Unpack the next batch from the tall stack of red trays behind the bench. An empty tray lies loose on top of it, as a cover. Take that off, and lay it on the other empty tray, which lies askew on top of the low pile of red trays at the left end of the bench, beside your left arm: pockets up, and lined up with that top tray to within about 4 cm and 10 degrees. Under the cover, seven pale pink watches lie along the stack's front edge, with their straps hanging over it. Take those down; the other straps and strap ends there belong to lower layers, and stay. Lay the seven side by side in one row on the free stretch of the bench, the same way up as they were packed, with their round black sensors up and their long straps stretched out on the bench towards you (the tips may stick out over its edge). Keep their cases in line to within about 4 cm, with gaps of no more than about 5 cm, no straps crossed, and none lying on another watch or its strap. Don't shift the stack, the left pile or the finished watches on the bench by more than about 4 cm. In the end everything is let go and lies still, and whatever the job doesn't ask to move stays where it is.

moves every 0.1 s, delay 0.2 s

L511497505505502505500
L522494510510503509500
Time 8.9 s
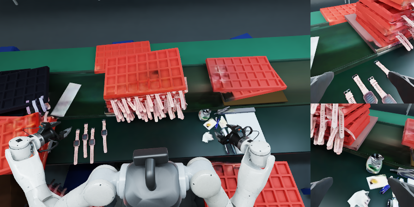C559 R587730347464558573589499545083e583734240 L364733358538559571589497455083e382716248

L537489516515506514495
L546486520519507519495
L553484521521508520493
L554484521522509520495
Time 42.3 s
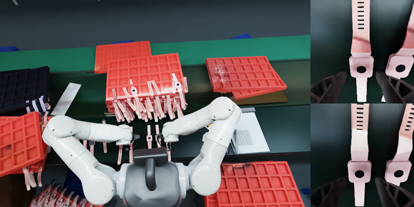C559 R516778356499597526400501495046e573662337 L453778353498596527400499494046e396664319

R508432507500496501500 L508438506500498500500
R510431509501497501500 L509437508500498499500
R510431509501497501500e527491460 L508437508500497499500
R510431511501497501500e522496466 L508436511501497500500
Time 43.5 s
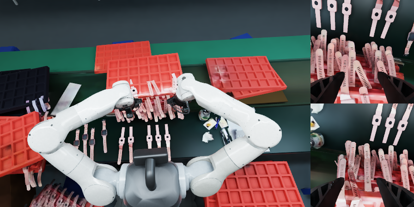C559 R529705379497596528403503477050e590644309 L462712377496596528403503477050e403641307

R508508562507496499500 L503508558507494498500e523507524
R505511547504497499500 L502508544505496498500
R504510533503498500500 L500505532503497499500
R505503517 L500502516
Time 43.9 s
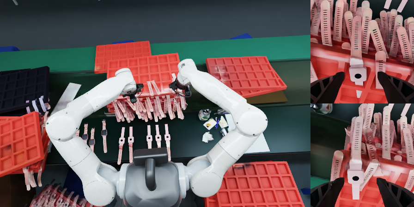C559 R531705405497593537405509471050e585648320 L463713401497593537405509470050e412643317

R505501504e495494499 L500501504
hold
hold
hold
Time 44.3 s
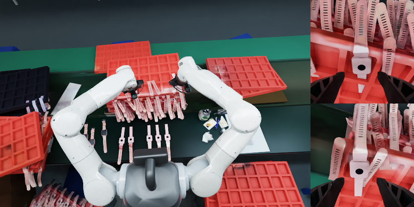C559 R532706412496592539405509470050e581646322 L463714407496592539406510468050e414644320

hold
R500507504500502499500 L500507504
R500514508500504499500 L499514508
R500520508499504499500 L498520509
R501521508499503500500 L499519509500500499500
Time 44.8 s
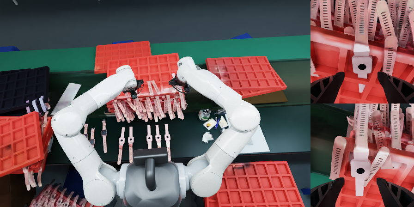C559 R532708413498592540405510472050e580646323 L463715408497592539406510469050e415645321

R501518507 L500516507
R501515506e494499504 L499514505
R500508503500500500474e494496501 L500508503500499500474
R503502501501501499474 L500503501500499501474
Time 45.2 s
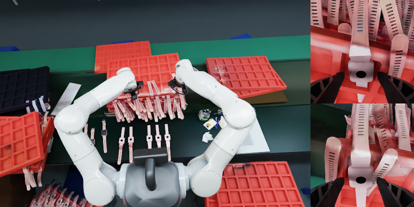C559 R532715416499592539404510475050e578648326 L462722411498592539406511469050e415648324

R501499500500501500486 L500500500500500500487
R501500499500500500492 L500500500500500500492
R501500500500500500492 L500500500500500500492
R500500500500500500492 L500500500500500500492
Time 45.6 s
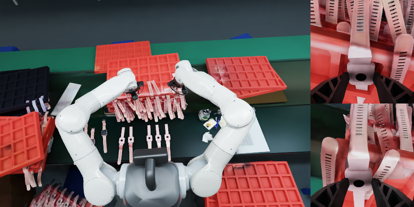C559 R532716416500592540404511475033e577647326 L462724412497592539406511468033e416649324

R500490498 L500490498
R500480496 L500480496
R500474497 L501474496
R500474497 L499475496
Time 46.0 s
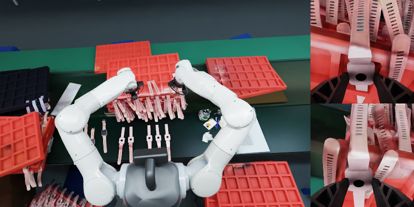C559 R532714415500592539404510475033e577646325 L462722411497592539406510468033e416648324

R501484499 L499485498
R501494500 L500494500
hold
hold
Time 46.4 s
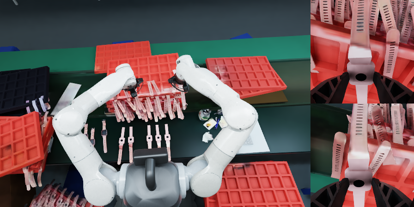C559 R532706415500592540404510475033e577643323 L462714410497592540406511468033e415645321

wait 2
R500500486499501500490 L500499487499501500490
R499500472497502501490 L501499473498502501490
R499498454496502502490 L503499456497504502490
R500498442496503502490 L504500444495506502490
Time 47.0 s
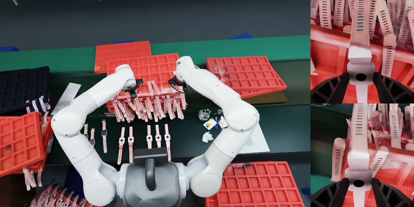C559 R532707412500592539404510476033e577642322 L462714408497592539406510469033e414645321

R500498437496503501490 L503499439495506502490
R500498436495503501490 L503500438495506502490
R499500435495503502490 L504502437495507502490
R500502436496503502490 L503503437495506502490
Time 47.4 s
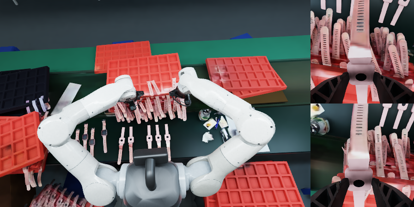C559 R532706386499595531402505480033e584637306 L464713383498595532403506475033e407641310

R499514439496503501490e523512470 L503511439495506502490
R498523442496504501490e525518478 L503519441495507502490
R496540452496503502490 L502534449496506502490
R497550463497503501490 L503544458497506502490
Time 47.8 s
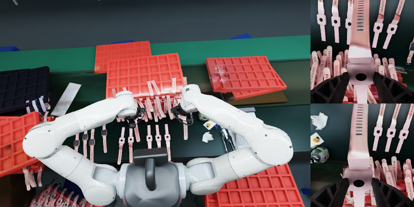C559 R533709363499597526401503486033e591637293 L466715361498597526402503482033e401639302

R497560475497502501490 L501555472497505502490
R497565487498501500490 L501560485498504501490
R497567491497502500490 L501563491498503501490
R498567493497502500490e496518546 L501562495498503501490
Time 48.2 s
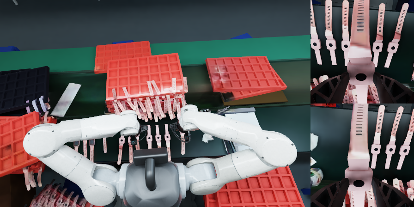C559 R532731349498597523400500491033e597644295 L469735345498597523400501490033e401642305

R499564497497501500490e493522548 L500558499
R497562498497501500490 L500555503499501500490
R499556506 L500550509
R500552510 L499546513
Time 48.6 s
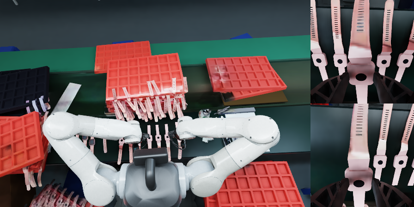C559 R531757349498597523400500494033e594651312 L469760344499598522400500494033e407649319

R501545515e488527532 L499539517501500500490
R501540516500501500490e490527527 L499536518
R499529515504501501490 L499527514504500500490
R499522511506500500490 L499519512506500500490
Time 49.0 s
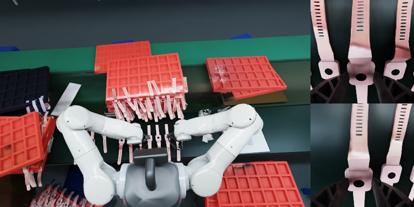C559 R531777354499598522400500494033e587659327 L469778350499597522400500495033e413658329

R500513504503500500514 L500511504503500500514
R500506499500500500514 L500505501501500500514
R500502500500500500509 L501502500500500500509
hold
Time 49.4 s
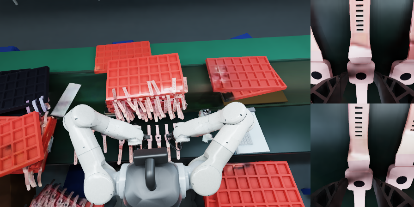C559 R531784358498596527400500495041e584665332 L468784354499596528400500494041e416663333

hold
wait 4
R500488500 L500488500
R500477500 L499477500
R505460502 L494460502
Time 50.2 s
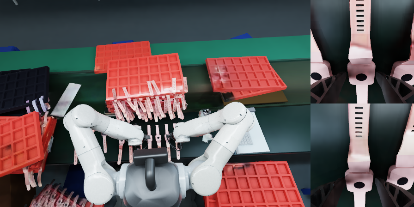C559 R531784358499596527400500495045e585664331 L469784354498596527400500494046e416662332

R509448504 L490450501
R511455506 L489457503
R511467506 L489470503
R507484502 L493485501
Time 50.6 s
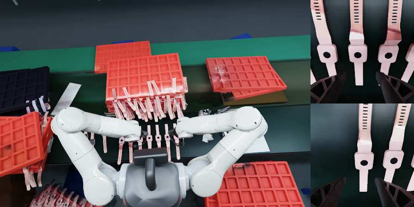C559 R533768358499596526400500495045e591657321 L466768355498596527400500494046e410653324

R502495501e506503495 L497496500
R500500498e504504499 L498500499
hold
hold
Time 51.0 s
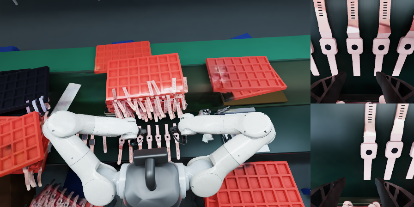C559 R536762360499596528400500495045e595655315 L464762355499596528400500494046e406649319

hold
hold
hold
hold
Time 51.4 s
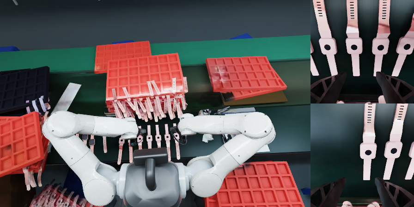C559 R535762360498596527400500495045e595655315 L464762355499596528400500494046e406649319

hold
hold
hold
hold
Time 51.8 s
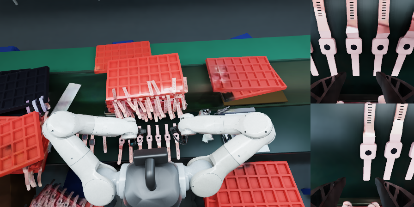C559 R535762360498596527400500495045e595655315 L464762355499596528400500494046e406649319

hold
hold
hold
hold
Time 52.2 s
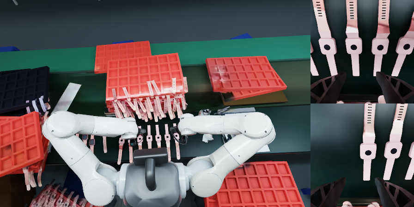C559 R535762360498596527400500495045e595655315 L463762355499596528400500494046e406649319

done
